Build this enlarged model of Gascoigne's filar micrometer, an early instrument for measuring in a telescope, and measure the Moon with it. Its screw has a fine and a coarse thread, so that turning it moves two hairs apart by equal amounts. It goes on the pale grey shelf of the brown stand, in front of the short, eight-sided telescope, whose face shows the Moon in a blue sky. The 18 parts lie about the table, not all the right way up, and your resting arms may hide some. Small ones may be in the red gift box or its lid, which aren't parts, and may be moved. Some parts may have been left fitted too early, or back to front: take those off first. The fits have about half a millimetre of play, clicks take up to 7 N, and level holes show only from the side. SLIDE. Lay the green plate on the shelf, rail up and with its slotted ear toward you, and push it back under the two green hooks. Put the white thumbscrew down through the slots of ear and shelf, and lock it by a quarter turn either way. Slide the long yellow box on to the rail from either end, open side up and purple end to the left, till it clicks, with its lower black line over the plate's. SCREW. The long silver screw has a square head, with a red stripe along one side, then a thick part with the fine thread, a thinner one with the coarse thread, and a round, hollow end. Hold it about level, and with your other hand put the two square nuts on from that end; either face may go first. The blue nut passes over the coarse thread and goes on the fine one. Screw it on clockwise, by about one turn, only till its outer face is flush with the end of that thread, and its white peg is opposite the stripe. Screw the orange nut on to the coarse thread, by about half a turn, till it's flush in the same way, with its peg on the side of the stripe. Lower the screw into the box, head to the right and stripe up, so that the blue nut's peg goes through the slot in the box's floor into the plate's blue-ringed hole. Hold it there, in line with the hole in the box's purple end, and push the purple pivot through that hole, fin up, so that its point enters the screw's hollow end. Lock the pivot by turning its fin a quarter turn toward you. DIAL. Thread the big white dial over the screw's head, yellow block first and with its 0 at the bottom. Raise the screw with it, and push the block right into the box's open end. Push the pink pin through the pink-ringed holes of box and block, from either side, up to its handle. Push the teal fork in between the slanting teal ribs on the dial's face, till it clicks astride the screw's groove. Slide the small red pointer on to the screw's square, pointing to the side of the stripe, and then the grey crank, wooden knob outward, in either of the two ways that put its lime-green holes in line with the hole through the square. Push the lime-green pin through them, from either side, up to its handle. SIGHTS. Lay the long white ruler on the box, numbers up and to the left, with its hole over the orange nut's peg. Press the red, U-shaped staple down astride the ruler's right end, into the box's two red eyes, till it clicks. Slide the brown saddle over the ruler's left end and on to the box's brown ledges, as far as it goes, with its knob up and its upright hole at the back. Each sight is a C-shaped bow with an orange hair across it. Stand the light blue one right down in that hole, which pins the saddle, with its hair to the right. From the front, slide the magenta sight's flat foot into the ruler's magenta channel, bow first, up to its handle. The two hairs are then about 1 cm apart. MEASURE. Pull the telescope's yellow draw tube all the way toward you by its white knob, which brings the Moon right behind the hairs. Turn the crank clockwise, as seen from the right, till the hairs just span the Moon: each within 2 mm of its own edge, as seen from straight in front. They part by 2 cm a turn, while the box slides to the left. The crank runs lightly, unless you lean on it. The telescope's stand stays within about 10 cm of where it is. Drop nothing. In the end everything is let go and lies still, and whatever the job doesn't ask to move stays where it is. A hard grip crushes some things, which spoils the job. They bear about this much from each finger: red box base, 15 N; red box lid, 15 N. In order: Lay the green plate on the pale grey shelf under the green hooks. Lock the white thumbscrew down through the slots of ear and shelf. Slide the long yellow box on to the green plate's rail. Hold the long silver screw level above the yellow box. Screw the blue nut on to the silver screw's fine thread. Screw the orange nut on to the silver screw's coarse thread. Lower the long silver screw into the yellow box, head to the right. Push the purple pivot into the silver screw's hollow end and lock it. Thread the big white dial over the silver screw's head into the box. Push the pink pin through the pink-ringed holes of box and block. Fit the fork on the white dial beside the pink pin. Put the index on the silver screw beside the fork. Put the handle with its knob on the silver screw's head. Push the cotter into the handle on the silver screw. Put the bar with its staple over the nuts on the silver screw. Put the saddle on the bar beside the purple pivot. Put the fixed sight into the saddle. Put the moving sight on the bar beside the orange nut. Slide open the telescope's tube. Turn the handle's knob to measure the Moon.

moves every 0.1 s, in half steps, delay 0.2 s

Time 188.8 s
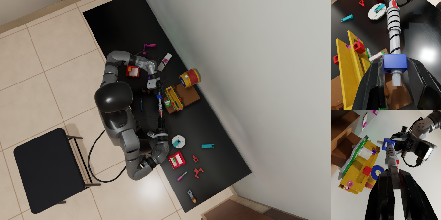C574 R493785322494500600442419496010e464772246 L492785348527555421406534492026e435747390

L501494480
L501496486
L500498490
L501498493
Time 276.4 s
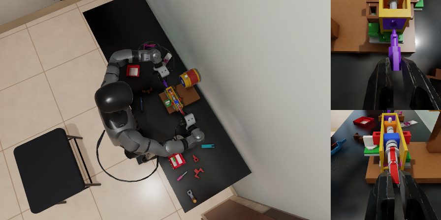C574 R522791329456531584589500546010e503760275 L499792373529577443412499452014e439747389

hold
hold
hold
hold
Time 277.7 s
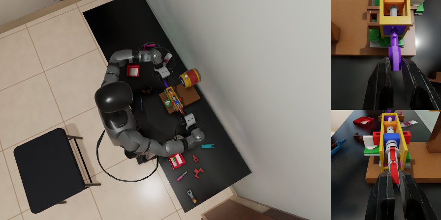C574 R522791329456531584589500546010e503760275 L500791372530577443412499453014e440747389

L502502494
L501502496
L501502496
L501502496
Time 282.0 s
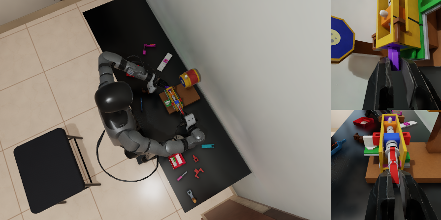C574 R522791329456530584589500546010e503760275 L503791367588540474454585474014e423749389

L500500500523500459490e490540490
L502498501523500459490
L500500500524500461490
L500500500524500461490
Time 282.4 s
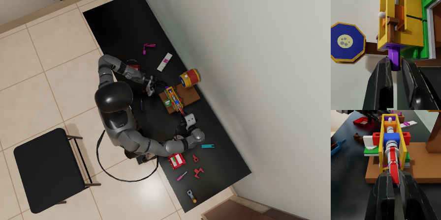C574 R522791329456530585589500546010e503760275 L503791367595520478476596485014e422755387

L498500499524500461490
L498500499524500461490
L498500499516500474490
L497500497509500489490
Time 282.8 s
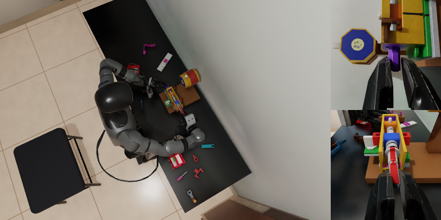C574 R522791329456530585589500546010e503760275 L504791367598502480497600496014e422760385

hold
hold
hold
hold
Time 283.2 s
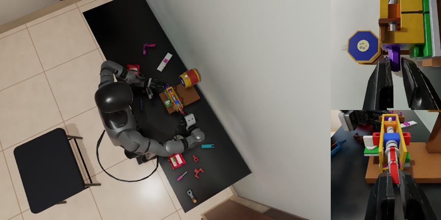C574 R522791329456530585589500546010e503760275 L504791367598495480505600501014e423763384

hold
hold
hold
hold
hold
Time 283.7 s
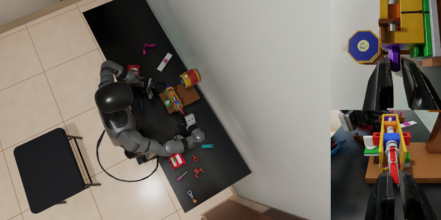C574 R522791329456530585589500546010e503760275 L504791367598495480505600501014e423763384

hold
hold
L498502499500502500514
L498502499500502500510
L500502500500500500507
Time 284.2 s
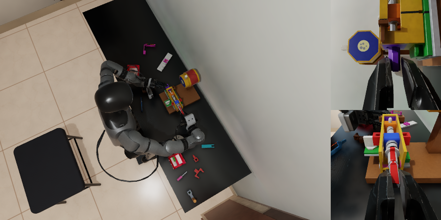C574 R522791329456530584589500546010e503760275 L504790367598495480505600502014e423763384

L500504503
hold
hold
hold
hold
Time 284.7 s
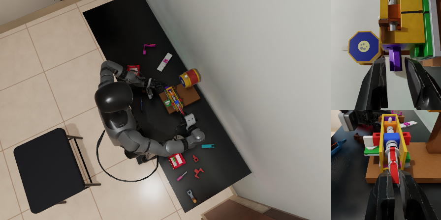C574 R522791329456530584589500546010e503760275 L504790367598495479506600502023e423763384

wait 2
R500500500500500500514
R500500500500500500514
R499500502500500500511
R496500505
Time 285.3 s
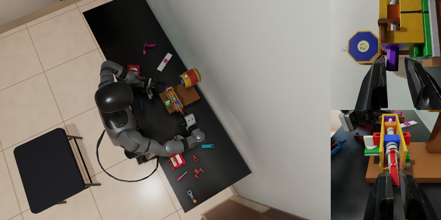C574 R523791328456531584589500546016e503760275 L504791367598495480506600502023e423763384

R495500506
R497502503
hold
hold
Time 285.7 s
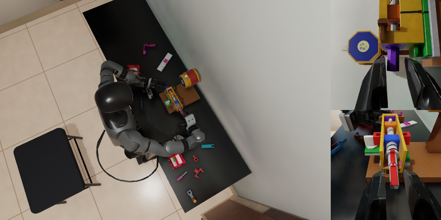C574 R523791328456531584588500547022e503760275 L504791367598495480506600502023e423763384

hold
hold
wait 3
R497488503500500500540 L487500503500500500538
R496476507500500500540 L476500504500500500538
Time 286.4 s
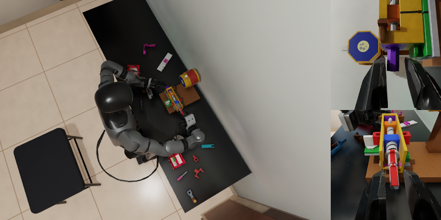C574 R522791329456531584589500546022e503760275 L504791367598495480506600502023e422763384

R494468508500500500540 L467500506497500500525
R491470508499500502524 L468496505497500500506
R491468508500500500512 L468496505
R492472509 L472496506
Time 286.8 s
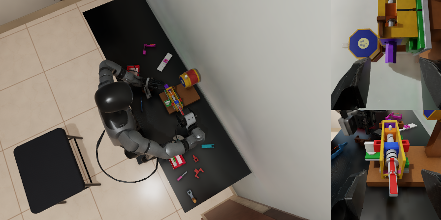C574 R522787329456531584588499547072e504758271 L500791368598496480505600502060e420761385

R494484501499494494500 L484490495487500503500
R496492492499490486500 L494484482477500507500
R498498483496488476500 L500478472471498510500
R500500484497490482500 L501484480480498509500
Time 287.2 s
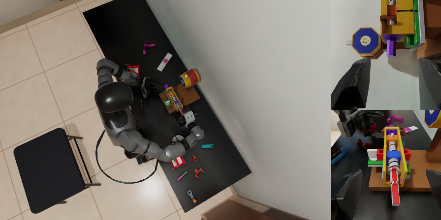C574 R521784330455532583588498548079e504755268 L496791368598496480503600499060e418759385

R499500486497490482500 L500484482480498509500
R497504485496488479500 L501484480477498509500
R496508479495486475500 L502482473471498510500
R500504484495490481500 L501486480478500508500
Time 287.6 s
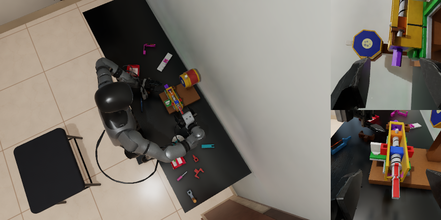C574 R520785328453539579583489554079e504754267 L496787364598500481497599484060e417757385

R500504484495490481500 L501486480480500509500
R498504483496488479500 L501484477476500511500
R498506477496486473500 L503480471471498513500
R498504483498488480500 L501486480480498509500
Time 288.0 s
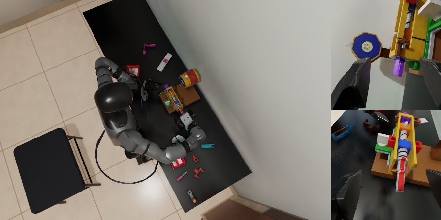C574 R519786325453546575578483560079e504753266 L496785361598502482493596472060e417756386

R500504484496488479500 L501486480480498509500
R498506483496488479500 L501484477477500509500
R499508479495486475500 L500480472470500512500
R500502484497490482500e502480491 L499486479478500508500
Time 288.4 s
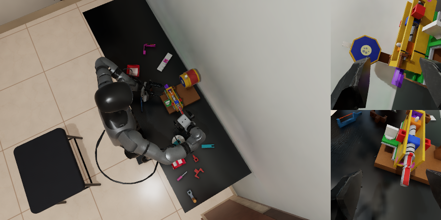C574 R519787322453553570571475566079e504752265 L497783357598506482488591460060e417756386

R500504484495490481500e502480491 L501486477477498509500
R498506480495488478500 L502486473476498511500
R496508479497488475500 L501484467470500512500
R498510477496484471500 L502488466469500513500
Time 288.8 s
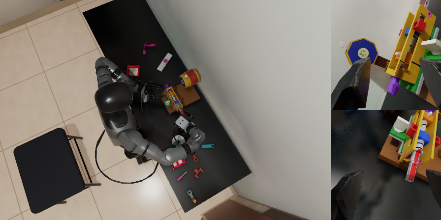C574 R518788319455561565562469572079e504749263 L497781353598509482483583447060e417756386

R497510475496484471500 L502492466466500513500
R498510477495486475500 L502496468470500512500
R498508477495486475500 L501502470470500512500e503532487
R498510477494484472500 L501506467469500513500e504536483
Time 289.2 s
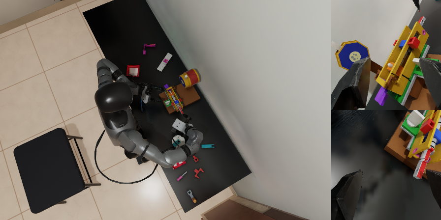C574 R517790315461570559548461579079e504746260 L498779347597514481477569431060e418760384

R499510476494486472500 L501506467470500512500
R498510477495486475500 L501510470471500513500
R498508477495486475500 L500514469471500513500
R498508477496486473500 L501514467471500513500
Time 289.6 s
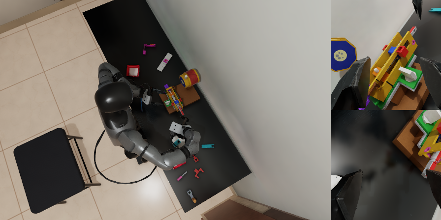C574 R517792312466577554536458583079e503744258 L499780343596517480474556421060e419765382

R499508476494486472500 L501516467470500514500
R499508479494484472500 L500520469470498514500
R501508480494484472500 L500520469469498513500
R501508477494486472500 L500520469469500513500
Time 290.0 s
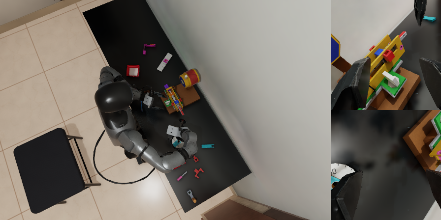C574 R516794308473583548522457587079e501742255 L500783338595520477471540413060e421770379

R502508476494486472500 L499520466469500513500
R502508478494486472500 L499518466469500513500
R502508478497486472500 L498518465467500515500
R502508478496486471500 L498518465467500515500
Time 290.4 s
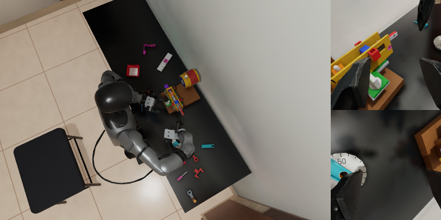C574 R515796304483589542504458591079e499739251 L500786332594523475470519407060e422775375

R503508477496486471500 L498516465469500513500
R503508477494482467500 L499510476480500509500
R503510471493480464500 L496504486489502504500
R502506481494486472500 L495500491
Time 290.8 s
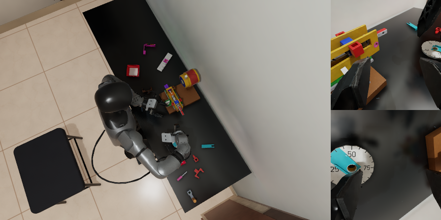C574 R515797300492592539491460591079e497737248 L501789328593525472470503405060e422779371

R504506480496486471500 L496498492
R502508478494484469500 L496498492e505496507
R505506478494486472500 L495498491e505496507
R505504484496486473500 L495498493
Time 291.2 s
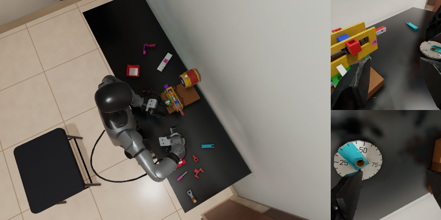C574 R514799296504593536476466591079e493734246 L501790328592526472470501405060e422779371

R505506478496486473500 L498498496
R503508477494486472500
R502506481496486473500
R502506481495488475500
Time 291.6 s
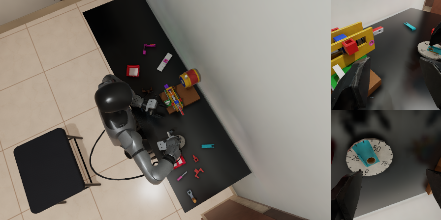C574 R514800293514593534464473589079e490732243 L500790327592525470470500405060e423778372

R501506480493488477500
R501506483496488479500
R500506484495488481500
R500504484495490483500
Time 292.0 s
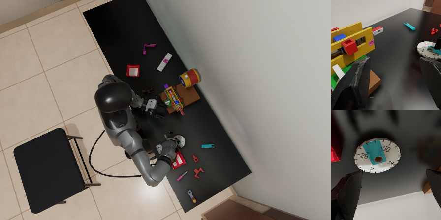C574 R513801290524591533454481587079e488729242 L500789327592525470469499405060e423778372

R499504486495492483500
R500504484496492486500
R499504486496492486500
R500504484496492486500
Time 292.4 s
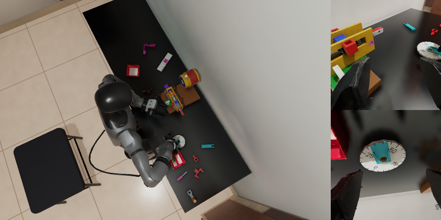C574 R513802288531589533448487584079e487728242 L500789327592525470469499405060e423778372

R499504489498494490500
R499504489498494490500
R497504487498494490500 Le506494508
R495506483496494489500 Le508494509
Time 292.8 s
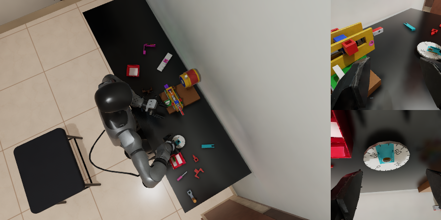C574 R513803287536587534444491582079e486728241 L500789327592525470469499405060e423778372

R497504485494492488500
R496504486494492488500 L500504500
R496504486494492488500 L499504502
R496504486496494489500
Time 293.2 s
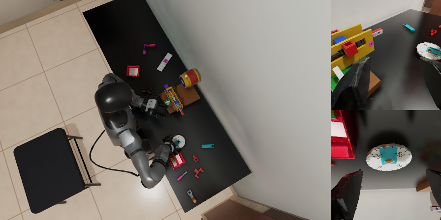C574 R513803286539585534440495580079e486728241 L500789327592525470469499405060e424778373

R496504489496496492500
R496502492
R495502493
R495502493
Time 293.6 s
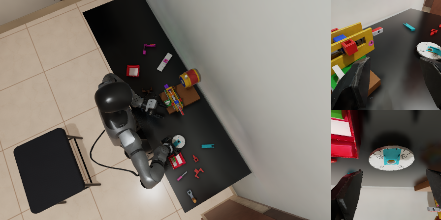C574 R513804284543583535438500578079e485728241 L500789327592525470469499405060e424778373

R495502493
R497502495
R497502497
hold
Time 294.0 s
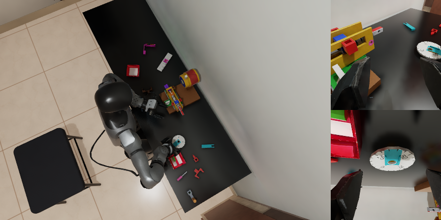C574 R513804284543583534437501578079e485728241 L500789327592525470469499405060e424778373

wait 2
R503504503
R506508505
R509512508
R512512507
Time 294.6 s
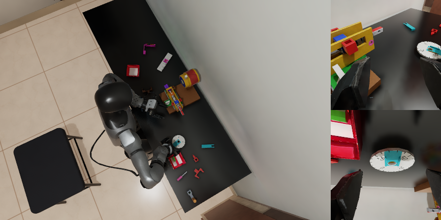C574 R513805284543584534437501578079e485729241 L500789327592525470469499405060e424778373

R512510507
R511508506
R508506506
R509506505
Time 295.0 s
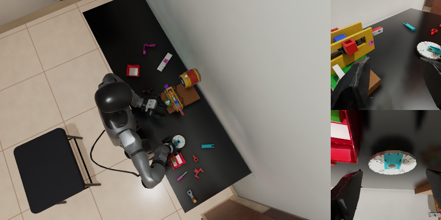C574 R514806285543584534437501578079e486731240 L500789327592525470469499405060e424778373

R509506508
R509506508
R509506508
R509506508
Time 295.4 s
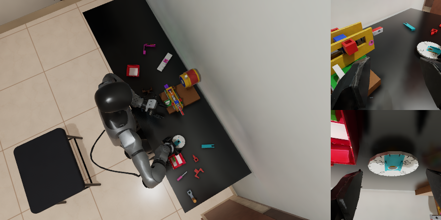C574 R515808285543584534437501578079e487733241 L500789327592525470469499405060e424778373

R509506508
R509506508
R509506508
R509506508
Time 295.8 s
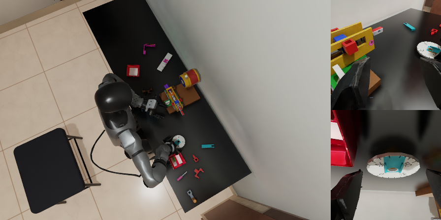C574 R516809286543584534437501578079e488735241 L500789327592525470469499405060e424778373

R509504508
R508500506
R506498505
R505498504
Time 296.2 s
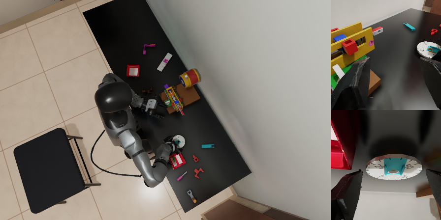C574 R517810287543584533437501578079e488736241 L500789327592525470469499405060e424778373

R505498504
R505498504
R502498504
hold
hold
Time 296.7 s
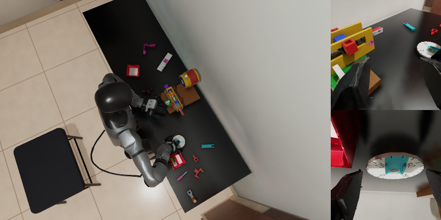C574 R517810287543584533437502578079e488737241 L500789327592525470469499405060e424778373

hold
R501504506502498501500
R502506507
R503508505500498503500
R503508503
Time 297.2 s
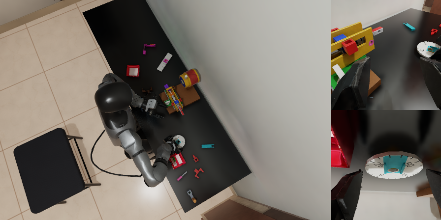C574 R517810288543584534437501578079e488737241 L500789327592525470469499405060e424778373

R504508501
R506510502
R506508502
R506508502
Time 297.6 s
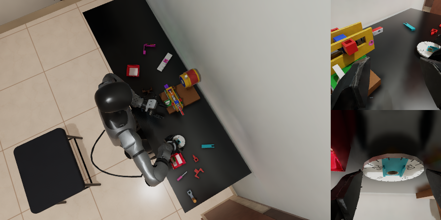C574 R518811288542584534437500577079e489739242 L500789327592525470469499405060e424778373

R506508499
R506508502
R506508502
R506508502
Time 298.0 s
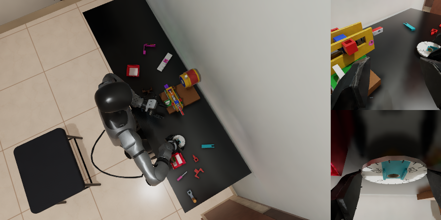C574 R519813289542584534437500578079e489740242 L500789327592525470469499405060e424778373

R506506499
R503504500
hold
hold
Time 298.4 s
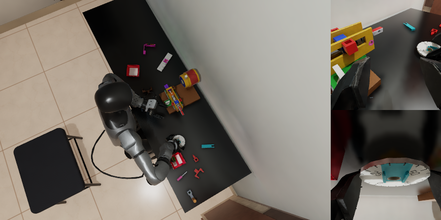C574 R520814290542584534437500578079e490742243 L500789327592525470469499405060e424778373

hold
hold
R501500498501500498460
R501500498500500500460
R501500498500500500460
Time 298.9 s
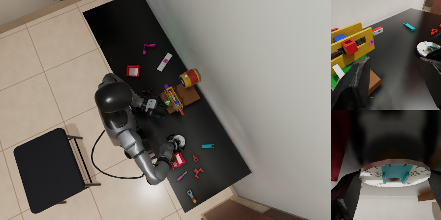C574 R520814290542584534437500578077e490742243 L500789327592525470469499405060e424778373

R500500500500500500460
R500500500500500500460
hold
hold
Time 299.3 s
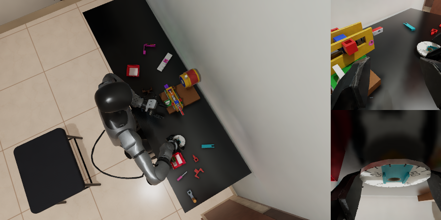C574 R520814290542584534437500578076e490741243 L500789327592525470469499405060e424778373

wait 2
R500488500
R498476499
R498466499
R500464503
R500464503
R497472503
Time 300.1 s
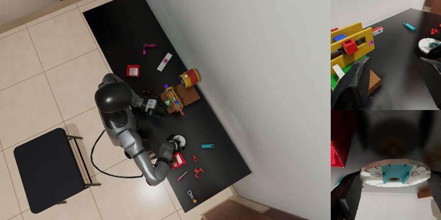C574 R520810289542584534437501577076e490738242 L500789327592525470469499405060e424778373

R497472503503502503490
R498470506505504504490
R502464504503504505490
R501466506505504507490
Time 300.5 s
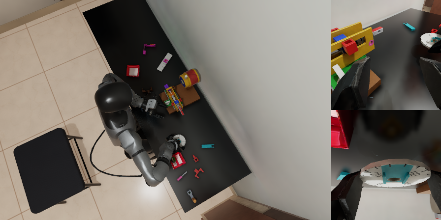C574 R520805289542584534437500578076e489734242 L500789327592525470469499405060e424778373

R501470511510508516490
R502476517517514524490
R504482521522518530490
R506488521523520535490
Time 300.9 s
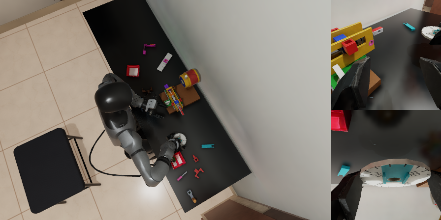C574 R520800291538585537439493579076e488730242 L500789327592525470469499405060e424778373

R507492523527522537490
R506492528528522538490
R507490526527522537490
R508488528527520537490
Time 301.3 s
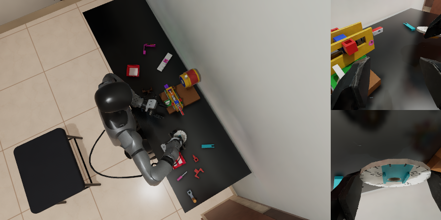C574 R520799294525586545452471583076e490731243 L500789327592525470469499405060e424778373

R510488529528522538490
R510486529528522538490
R510486529529522537490
R510484529529522537490
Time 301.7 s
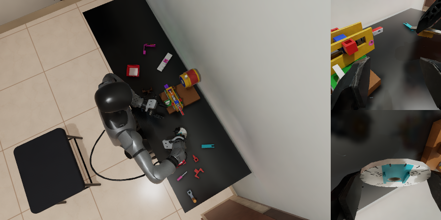C574 R521798299512583555470450582076e492734245 L500789327592525470469499405060e424778373

R510484529529522537490
R512482530529522537490
R512482530529522537490
R512482530529522537490
